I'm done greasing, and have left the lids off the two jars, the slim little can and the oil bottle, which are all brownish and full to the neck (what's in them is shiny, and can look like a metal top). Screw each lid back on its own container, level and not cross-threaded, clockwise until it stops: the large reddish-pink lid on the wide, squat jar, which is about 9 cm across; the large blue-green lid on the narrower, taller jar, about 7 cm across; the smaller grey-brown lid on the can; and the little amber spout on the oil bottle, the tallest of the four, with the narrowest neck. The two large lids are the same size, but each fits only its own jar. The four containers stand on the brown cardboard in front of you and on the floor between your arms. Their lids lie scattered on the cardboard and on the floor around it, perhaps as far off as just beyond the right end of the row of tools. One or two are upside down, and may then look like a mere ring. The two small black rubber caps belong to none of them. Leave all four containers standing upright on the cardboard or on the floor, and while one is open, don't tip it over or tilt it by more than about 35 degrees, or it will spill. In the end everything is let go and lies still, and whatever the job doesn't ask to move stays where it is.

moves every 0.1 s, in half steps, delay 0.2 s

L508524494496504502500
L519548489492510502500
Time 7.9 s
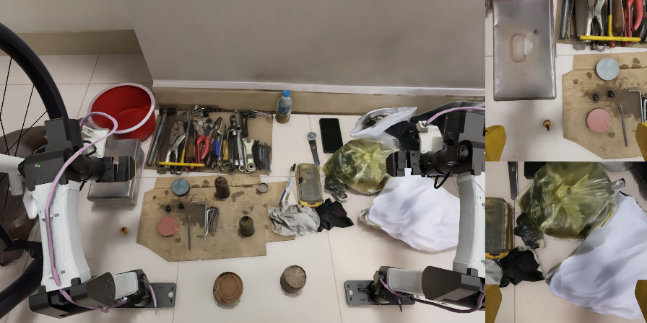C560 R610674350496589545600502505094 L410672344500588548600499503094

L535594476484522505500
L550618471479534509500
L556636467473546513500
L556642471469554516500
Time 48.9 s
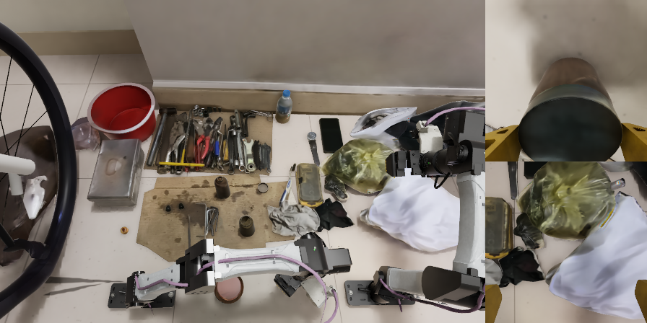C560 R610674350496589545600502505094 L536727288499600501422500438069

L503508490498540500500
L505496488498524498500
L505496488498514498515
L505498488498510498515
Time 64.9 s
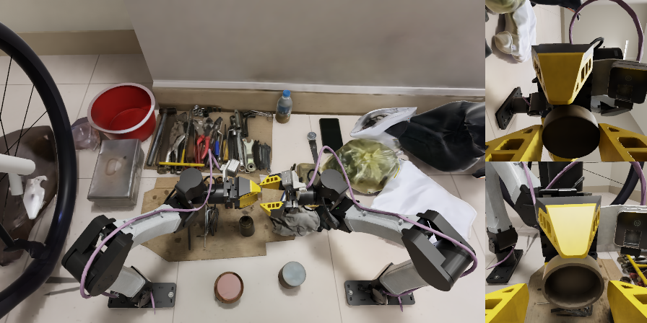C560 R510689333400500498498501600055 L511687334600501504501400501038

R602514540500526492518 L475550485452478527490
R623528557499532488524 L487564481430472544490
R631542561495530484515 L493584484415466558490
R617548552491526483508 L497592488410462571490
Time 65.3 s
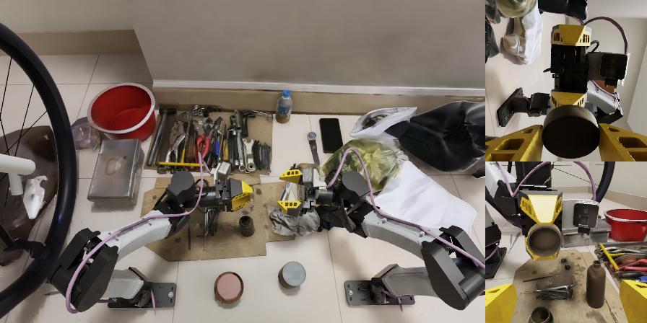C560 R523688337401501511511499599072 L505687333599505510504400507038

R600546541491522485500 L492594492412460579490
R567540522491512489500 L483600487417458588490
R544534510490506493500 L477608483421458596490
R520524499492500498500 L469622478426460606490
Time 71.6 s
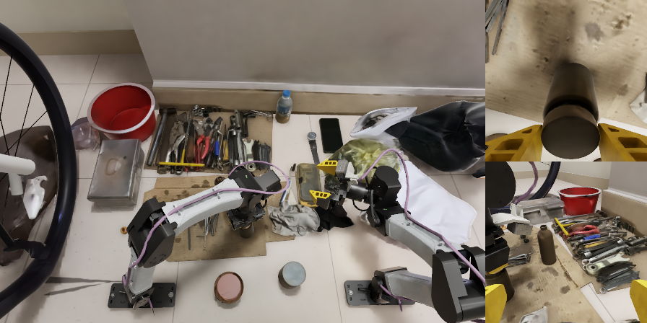C560 R550695350407510535535500594087 L500724326497600499591503541039

L508518508502510496500
L508516508502506496500
L508516508502506496500
L508516508502504496500
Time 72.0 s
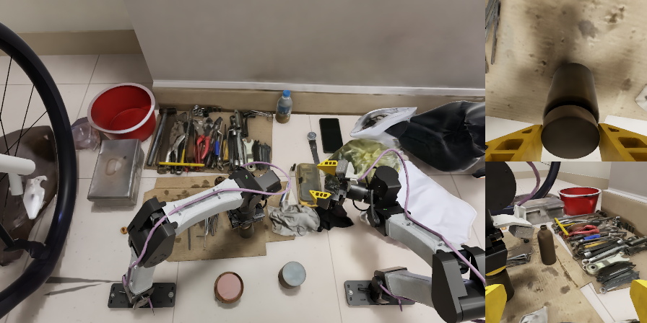C560 R550695350407510535535500594087 L500725326497600499595503530039

L506516506
L506516506
L506516506
L506516506
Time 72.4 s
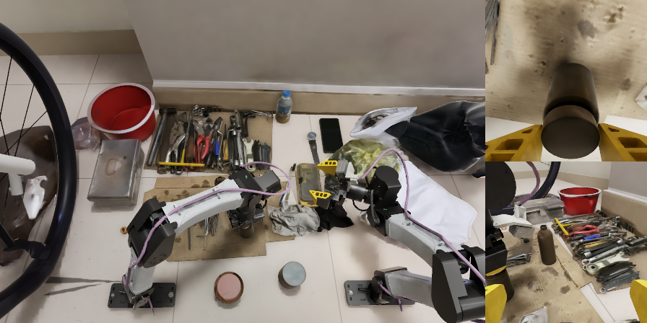C560 R550695350407510535535500594087 L500725326497600499596503530039

L506516506
L506516506
L506516506
L506516506
L506516506
L506516506
L506500506
L506486506
L508484508502524496500
L508482508502544496500
L510482509502588496500
L510484509502624496500
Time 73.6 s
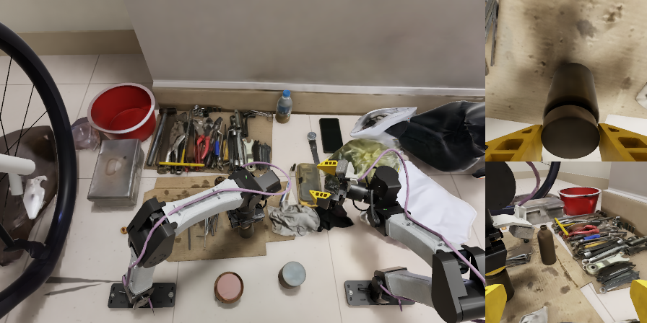C560 R550695350407510535535500594087 L499725326497600499597503525039

L512490509502614496500
L510496509502592496500
L512500509502558496500
L512504509502534494500
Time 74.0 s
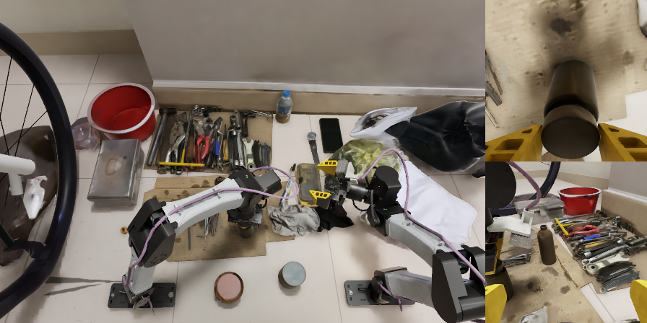C560 R550695350407510535535500594087 L499725326497600499598503479039

L512510509504518494500
L512514509504510494500
L512510509504508494500
L512506509504506494500
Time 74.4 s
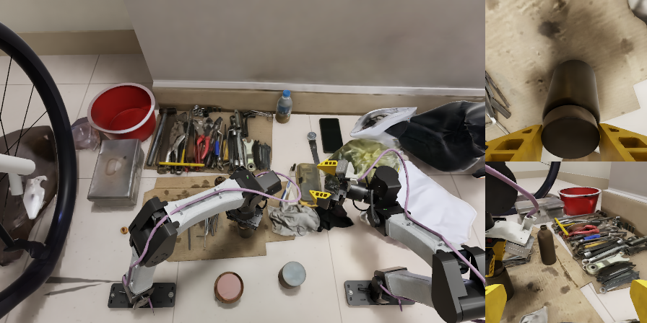C560 R550695350407510535535500594087 L499726326496600498593503463039

L510506507504506494500
L510506507502504494500
L510506507502504494500
L510506507502504494500
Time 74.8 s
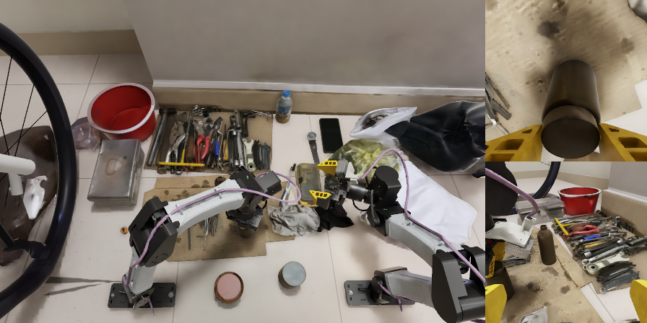C560 R550695350407510535535500594087 L499726326496600498592503461039

L510506507502504494500
L510506507502502496500
L510506507
L510506507
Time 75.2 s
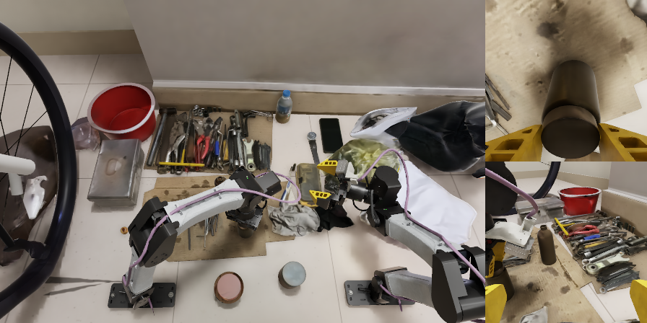C560 R550695350407510535535500594087 L499726326497600499592503461039

L510506507
L510506507
L510506507
L508506506
L508506506
L508506506
L508506504
L508506504
L506510504
L504514502500500500500
L502518502498506502500
L500522500498512504500
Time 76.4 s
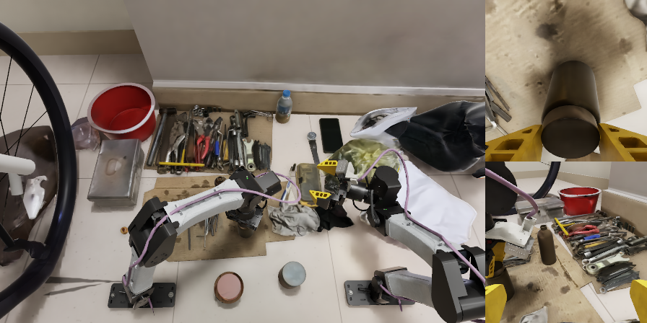C560 R550695350407510535535500594087 L499726326497600499592502460039

L500522500496554502500
L500522500496596502500
L500522500496628502500
L500522498496644502500
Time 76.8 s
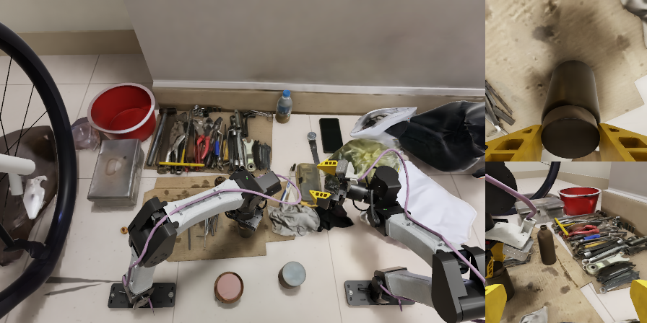C560 R550695350407510535535500594087 L499726326497600499589502454039

L500522498496652502500
L500522498496656502500
L500522498496658502500
L500522498496658504500
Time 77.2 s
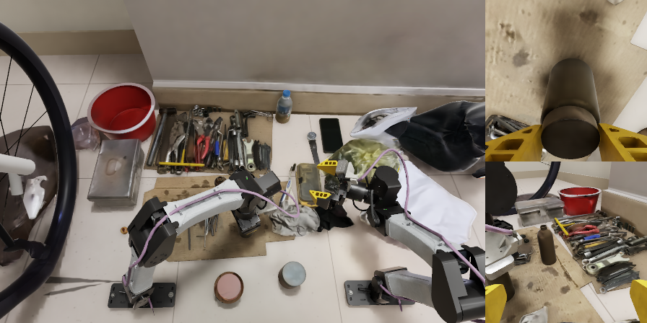C560 R550695350407510535535500594087 L499726327498600499536500407039

L500522496496660504500
L500522496496660504500
L498522496496616504500
L498522494494574504500
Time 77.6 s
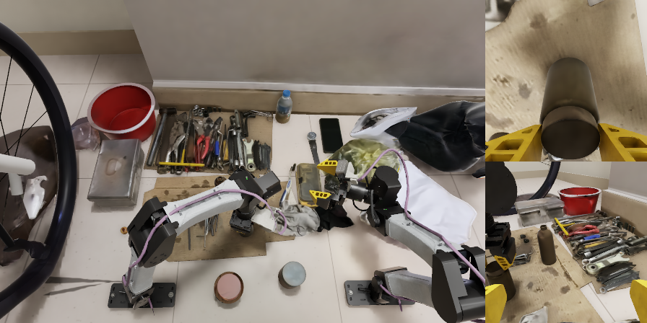C560 R550695350407510535535500594087 L499726328498600500463500407039

L502510494496538502500
L504500496498520498500
L504500496498510498515
L504500496498506498515
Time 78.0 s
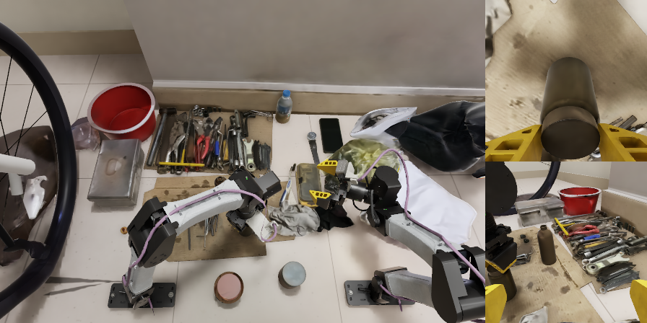C560 R550695350407510535535500594087 L500726328499600501432500427039

L504498496498502498510
L506492496
L506490496
L504490496
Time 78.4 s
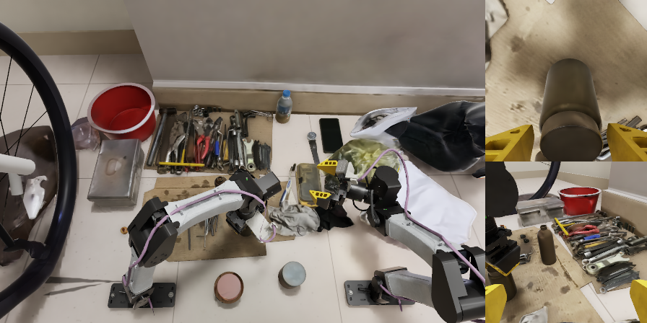C560 R550695350407510535535500594087 L500728328499600501429500429053

L504490496498456498500
L504490496496410498500
L504490498496374498500
L504490498498354498500
L504492498498388498500
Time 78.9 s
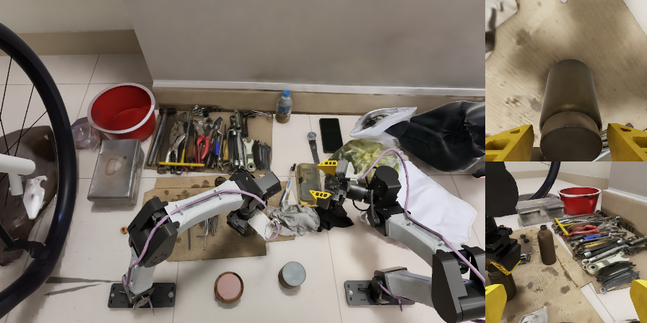C560 R550695350407510535535500594087 L500728328499600501446501416053

L504492498498428498500
L504492500498462498495
L504492500500478498495
L504492500500486498494
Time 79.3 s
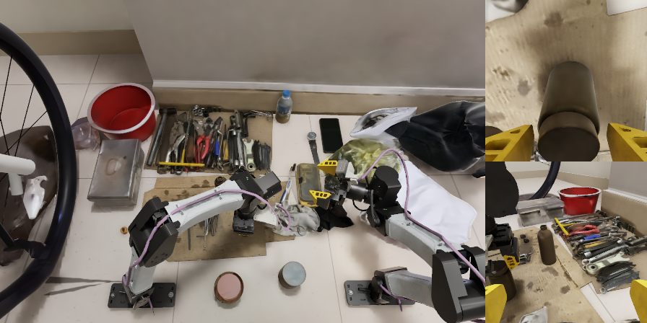C560 R550695350407510535535500594087 L500728328499600501491501400052

L504492500500492498494
L502492502500496498494
L502492502500498500494
L502494500500500500494
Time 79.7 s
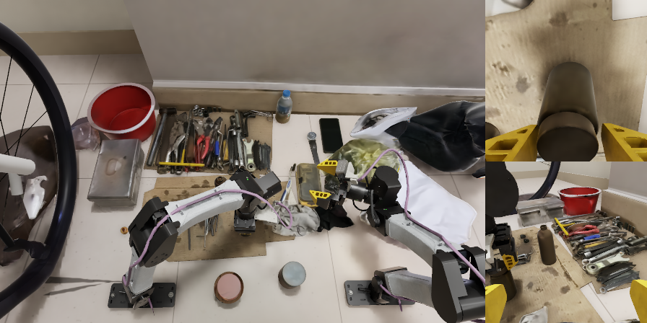C560 R550695350407510535535500594087 L500727328499600501498501400044

L500496500500500500494
L498500500500500500494
L498500500500502500495
L500500500500502500495
